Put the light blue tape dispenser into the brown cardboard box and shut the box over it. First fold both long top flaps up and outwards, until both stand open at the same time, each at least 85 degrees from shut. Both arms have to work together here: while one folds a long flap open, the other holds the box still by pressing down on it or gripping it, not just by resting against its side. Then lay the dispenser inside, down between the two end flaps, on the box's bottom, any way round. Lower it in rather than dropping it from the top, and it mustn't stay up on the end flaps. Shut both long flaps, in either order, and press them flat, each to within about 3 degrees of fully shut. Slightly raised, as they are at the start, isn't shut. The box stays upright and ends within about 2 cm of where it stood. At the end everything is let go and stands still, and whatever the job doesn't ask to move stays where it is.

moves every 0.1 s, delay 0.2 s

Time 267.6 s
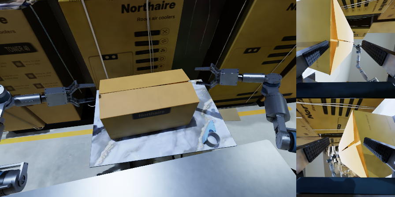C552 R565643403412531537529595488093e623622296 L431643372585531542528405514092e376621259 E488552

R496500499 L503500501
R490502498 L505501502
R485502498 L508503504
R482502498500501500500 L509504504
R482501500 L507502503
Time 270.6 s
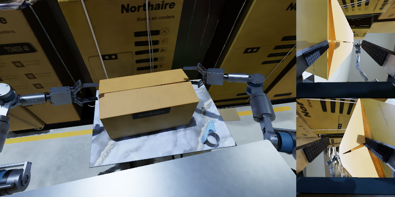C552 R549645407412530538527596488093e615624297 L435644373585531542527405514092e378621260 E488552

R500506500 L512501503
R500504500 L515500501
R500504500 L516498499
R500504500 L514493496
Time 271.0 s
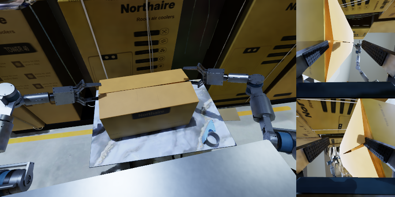C552 R549645407412529538526596488093e615624297 L439645374585531543528405514092e380622260 E488552

R500504500 L511488494500501500500
R500505499 L509481492500502500500
R500504499 L507475491500503500500
R500504500 L507474487501503500500
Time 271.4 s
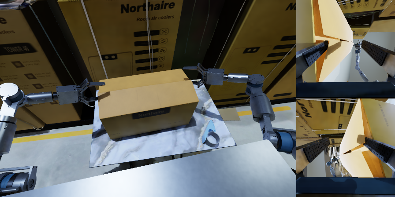C552 R549645407412529538526596488093e615624297 L445641373585531542528405514092e382623259 E488552

R500504500 L507473484501503500500
R500504500 L507471476500505500500
R500504500 L507468470500507500500
R500504500 L508472463500507500500
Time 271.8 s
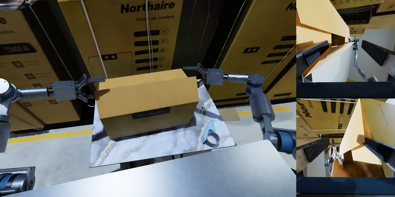C552 R549645407412529538526596488093e615624297 L449629367587530538528405512092e380623258 E488552

R500504500 L509477457500507500500
R500504499 L509485452500508500500
R500504499 L509492451500508500500
R500504500 L510503451500507500500
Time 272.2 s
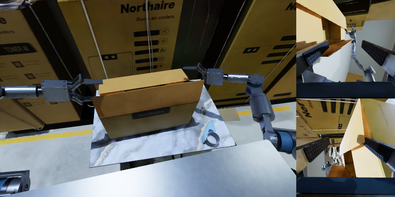C552 R549645407412529538526596488093e615624297 L453618350591530528529405509092e378624255 E488552

R500504500 L510511451500507500500
R499504500 L509521454500508500500
R499504500 L508528458500508500500
R500504500 L505530468499506500500
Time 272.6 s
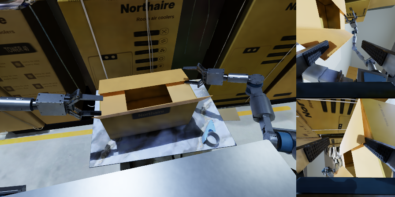C552 R549645407412529538526596488093e615624297 L457620328594530517530405505092e377629245 E488552

R500504499 L504530477499505500500
R500504499 L499511503499499500500
R500504500 L494493526499493501500
R499504500 L491488542500490502500
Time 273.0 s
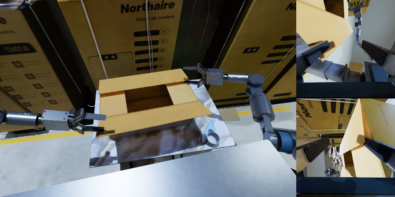C552 R549645407412529538526596488092e615624297 L459632317595531509531405503092e378632238 E488552

R500504500 L490489550500488502500
R500504500 L489494552500488502500
R499504500 L489499552500488502500
R500504500 L489506551500488502500
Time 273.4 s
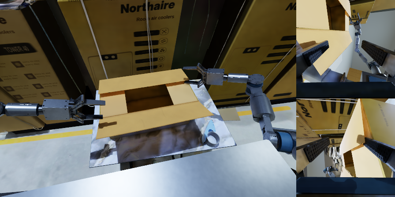C552 R549645407412529538526596488092e615624297 L455628335591534523532406509092e379630244 E488552

R500504499 L489512551500489502500
R499504499 L491520544499489501500
R500504500 L492525537499490501500
R500504500 L495525523500494501500
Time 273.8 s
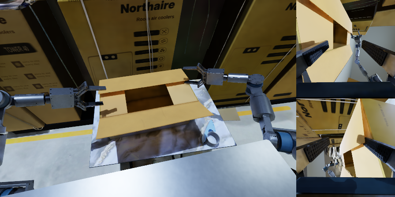C552 R549645407412529538526596488092e615624297 L450632358585536539533407516092e382628250 E488552

R499504500 L497523511500497500500
R500504500 L498517504
R500504500 L499512500
R500504500 L500509500
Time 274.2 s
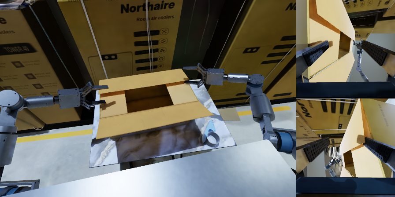C552 R549645407412529538526596488092e615624297 L449643366581537545532407519092e385629251 E488552

R500504499 L500508500
R499502499 L499507500
R499499500 L499506500
R499494500 L500505500
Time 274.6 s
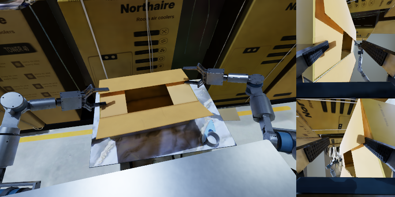C552 R549645407412529538526596488092e615624297 L449646367581537545532407519092e386630250 E488552

R499490500 L499505500
R497483502500501500500 L498504499
R495476505501503501500 L499502499
R494475508501504501500 L499503500
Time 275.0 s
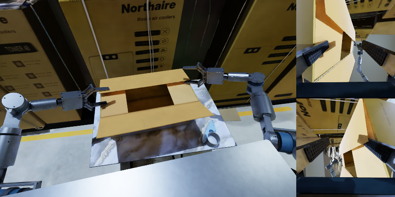C552 R549643407413531538528595488092e615624297 L449646368582535546530406518092e386630250 E488552

R494474510500504501500 L499503500
R494472516501504501500 L499502499
R495470522502505501500 L498503500
R494470528501507501500 L499503500
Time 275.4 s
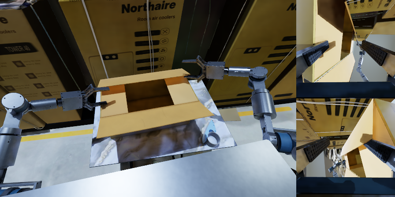C552 R546633411415530543526595486092e614624297 L449646368582535546530406518092e386630250 E488552

R494471533501507501500 L499502499
R494476537501507500500 L498502499
R493482541501507501500 L499503500
R493489538502506501500 L499502500
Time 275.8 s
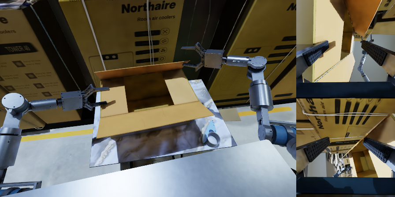C552 R544620424419527552523596485092e610621304 L449646368582535546530406518092e386630250 E488552

R493493534501505501500 L498501500
R496497520500503500500 L499500500
R498498507 L499499499
R499499502
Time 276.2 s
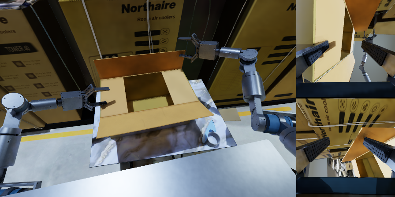C552 R542617438423526559520597483092e605616311 L449646368582535546530406518092e386630250 E488552

hold
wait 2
R508501494 L499497500
R516501487 L499493499
R530506473499500495500 L495486496
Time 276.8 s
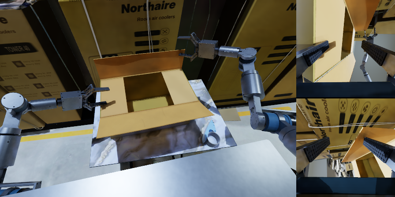C552 R542616439424526559520597484092e606616311 L449646367581536546531407518092e386630250 E488552

R541510462498500491500 L492480493501501500500
R542515457496499486500 L484482483501505499500
R540519454494499482500 L477485474501507498500
R538522453494499481500 L478488468501508497500
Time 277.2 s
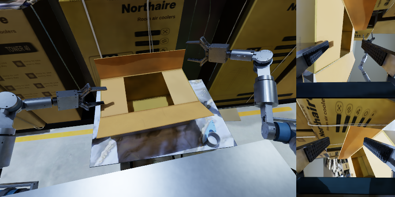C552 R552618429425531559526595483092e614619304 L447643365581537545532407518092e384630250 E488552

R535526452494498480500 L481493462500508497500
R532528452494498480500 L486497459500508497500
R531529452494499481500 L490501457501509497500
R529532452494498481500 L495504456501509497500
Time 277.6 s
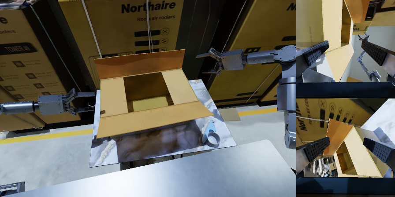C552 R570628406438559552555580475092e631619295 L437638349588533534530406513092e375628245 E488552

R527533453494498480500 L499506456501508497500
R525535453494499480500 L504508457500508497500
R524537453494498481500 L508510458500508498500
R522539455494498481500 L512509463501508498500
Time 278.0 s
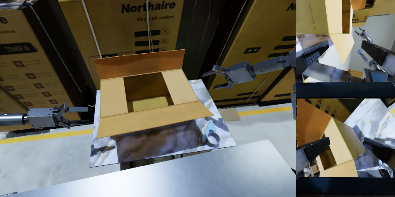C552 R581642385458579545576558470092e641617286 L436640330593529523528404508092e373630237 E488552

R521541456494499481500 L516509467501507497500
R520544458494498481500 L511505480500504498500
R519545460494498481500 L506502491
R517548464494499482500 L503500497
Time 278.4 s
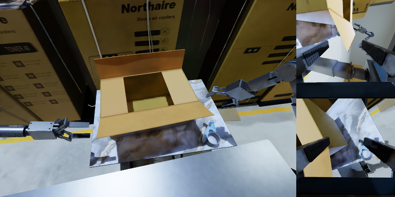C552 R591660366482591536590531468092e646617279 L440645315596526513526404504092e374632230 E488552

R516551468495499483500
R513553477497499489500
R511556485498499494500 L500498500
R508542492
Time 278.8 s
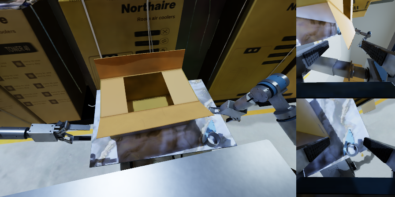C552 R598682351506596529595504468092e645620274 L441645313596526512526403504092e374633229 E488552

R504528497
R502513500
R500503500
hold
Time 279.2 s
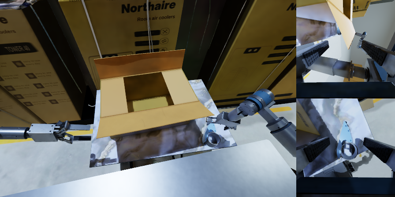C552 R602698348509596527595500468092e646622267 L441645313596526512526403504092e374633229 E488552

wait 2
R500505501
R500511503
R499521506500501500500
R499529508
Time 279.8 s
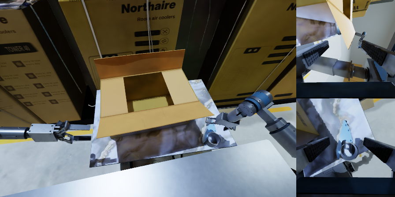C552 R602700349509596527595500468092e645622267 L441645313596526512526403504092e374633229 E488552

R500528507500501500496
R501524507
R501522506500500500491
R501520506500500500493
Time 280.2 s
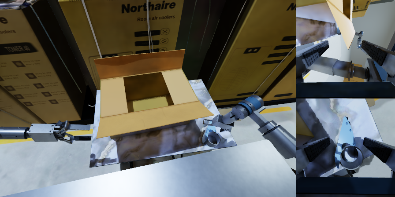C552 R602711352510596527594500466091e642625267 L441645313596526512526403504092e374633229 E488552

R501514504500500500494
R501509503
R500504501500500500460
R500501500500500500460
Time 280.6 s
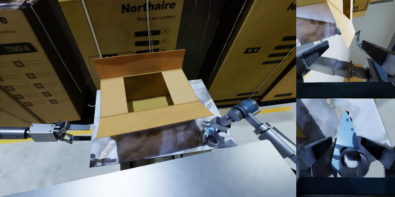C552 R603719354510596527594500466082e640626267 L441645313596526512526403504092e374633229 E488552

R500500500500500500460
R500499500500500501460
R500500500500500501460
R500500500500500500460
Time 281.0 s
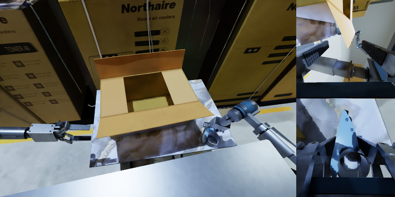C552 R602720354510596527594500467057e639627267 L441645313596526512526403504092e374633229 E488552

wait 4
R500495500
R500491500
R501475501500498500490
R502460502500496500490
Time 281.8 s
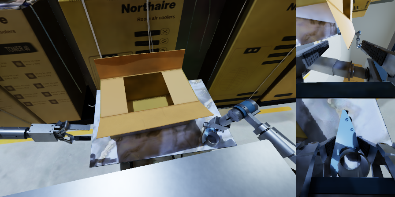C552 R602719354509596527594500467057e639627267 L441645313596526512526403504092e374633229 E488552

R504447504500494500490
R505440506500492500490
R503438510500491500490
R500438512500491500490
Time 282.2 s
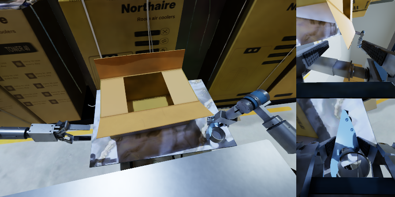C552 R603700355507596527597500474057e644622271 L441645313596526512526403504092e374633229 E488552

R497438515501492500490
R493439517501492500490
R487441520500491500490
R482442523500491500490
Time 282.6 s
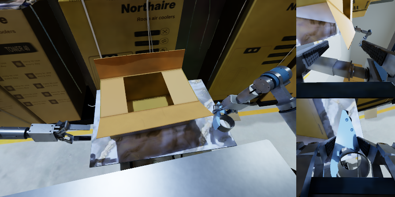C552 R602674360504596528599500488057e646615282 L441645313596526512526403504092e374633229 E488552

R473447525501491501490
R467452525501491501490
R459458526501491500490
R453464526501491500490
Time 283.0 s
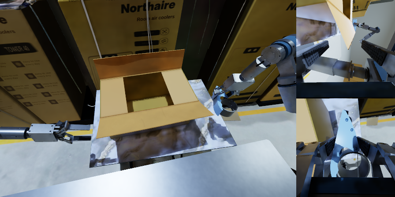C552 R593650370499596528600500502057e638610301 L441645313596526512526403504092e374633229 E488552

R447473524500491500490
R443480522500491500490e447490531
R440487518501491500490e445495523
R438493515500491501490
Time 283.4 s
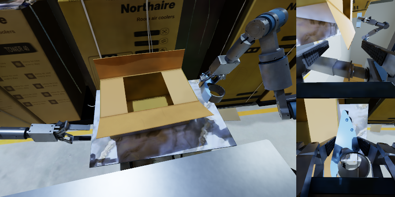C552 R572637380496596528599500516057e620603318 L441645313596526512526403504092e374633229 E488552

R437498512500490500490
R437501510500491500490
R437505508500491500490e448498503
R437507507500491500490e446500499
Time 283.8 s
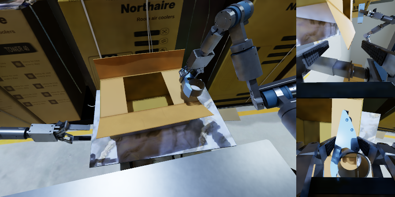C552 R546636386492596527596500529057e599600325 L441645313596526512526403504092e374633229 E488552

R436510504500491501490
R437511503500491500490
R438512502500491500490
R440513501501491500490e453495488
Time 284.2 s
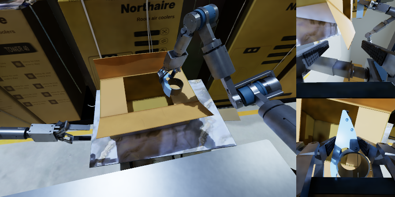C552 R519640389488596525591501542057e579598325 L441645313596526512526403504092e374633229 E488552

R455510499501493500490e461497488
R470506498500496501490
R486503500
R496500500e493499497
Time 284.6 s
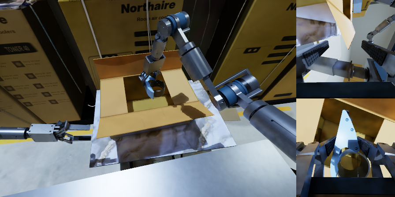C552 R498645389485596524585500552057e563595322 L441645313596526512526403504092e374633229 E488552

hold
hold
hold
hold
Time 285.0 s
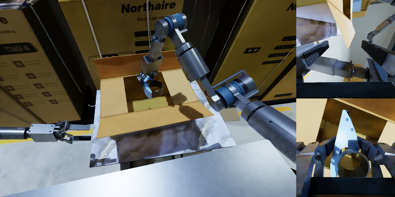C552 R496645389484596524585501552057e560595321 L441645313596526512526403504092e374633229 E488552

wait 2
R500508500
R500517500
R500533500
R501546500
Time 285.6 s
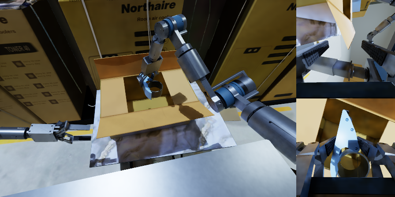C552 R495646389484596524585501552057e560596321 L441645313596526512526403504092e374633229 E488552

R501552499e499523483
R500552499e498520483
R500552499
R500552499
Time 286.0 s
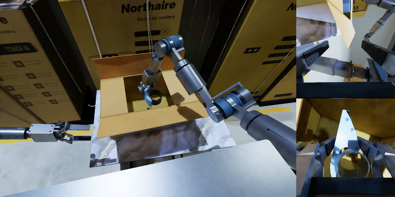C552 R496667389485596525585500552058e561605315 L441645313596526512526403504092e374633229 E488552

R500552499
R500552499
R500549499
R500546499
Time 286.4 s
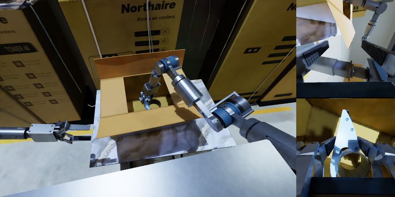C552 R496690389484596524585501552058e562611310 L441645313596526512526403504092e374633229 E488552

R500537500
R500528500
R499522500
R499518500
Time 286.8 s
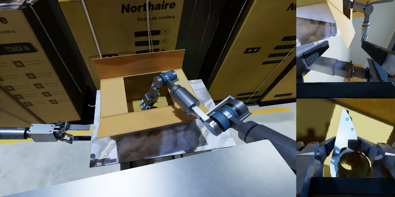C552 R497707389485596524586500552058e560613308 L441645313596526512526403504092e374633229 E488552

R499513500
R500510500
R500506500
R499503500
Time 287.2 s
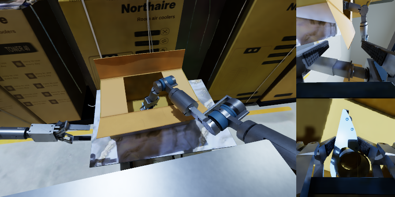C552 R496716389485596524586500552058e558612308 L441645313596526512526403504092e374633229 E488552

hold
hold
hold
hold
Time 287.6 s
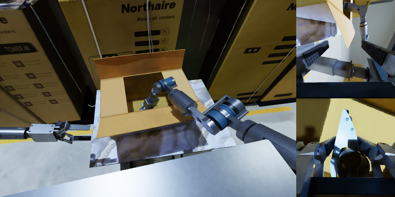C552 R496717389485596524586500552058e557611308 L441645313596526512526403504092e374633229 E488552

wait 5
R500500500500500500514
R500499500500500500509
R500490500500500500527
R501482500500500500521
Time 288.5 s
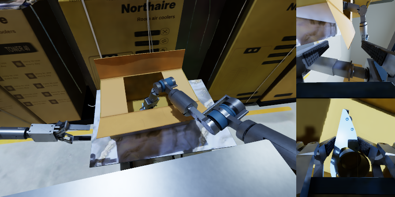C552 R496717389485596524585500552062e558612308 L441645313596526512526403504092e374633229 E488552

R501470500500500500513
R501460500
R501449500
R501441500
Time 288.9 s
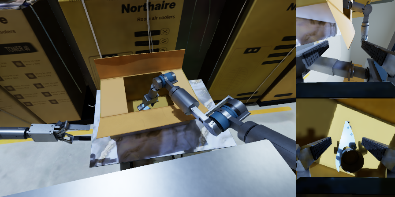C552 R495706389484596524585501553085e560613308 L441645313596526512526403504092e374633229 E488552

R501437500
R501436500
R504437501
R507437502
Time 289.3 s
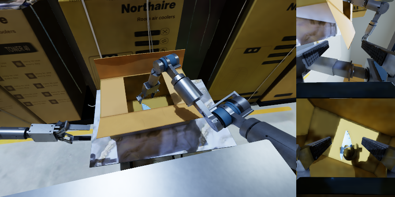C552 R495681388484596524585501553085e562610311 L441645313596526512526403504092e374633229 E488552

R517441504499503504500
R525444505499506509500
R534452508498510516500
R540458510497514522500e531515497
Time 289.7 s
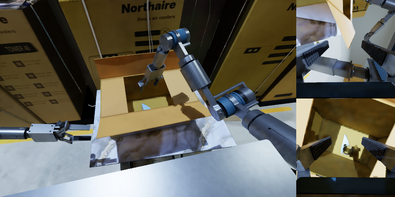C552 R500654390480595525586505551085e565604317 L441645313596526512526403504092e374633229 E488552

R547465513497515523500e532518492
R549470515497515523500
R551474519497516524500
R551478522497516524500
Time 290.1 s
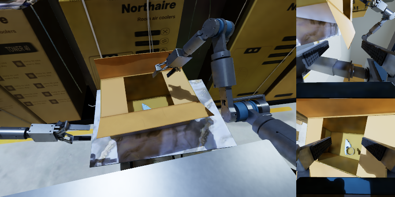C552 R517635395456586527588535532085e578609317 L441645313596526512526403504092e374633229 E488552

R550482527496515524505
R548483532497515524505
R543486538497515524505
R539490542497515524500
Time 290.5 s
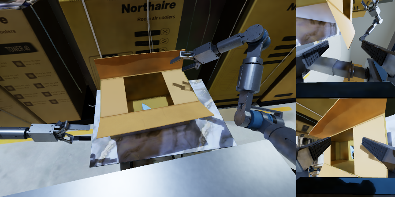C552 R536627404437570534577563513086e590614314 L441645313596526512526403504092e374633229 E488552

R531492549497516524500
R524494554497515524500
R513497556497513521500
R503499557497512520500
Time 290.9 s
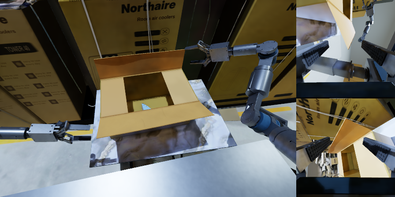C552 R553622423426546549549587493090e596613313 L441645313596526512526403504092e374633229 E488552

R499498543498508513500
R497499529499504505500
R499499515
R501498503
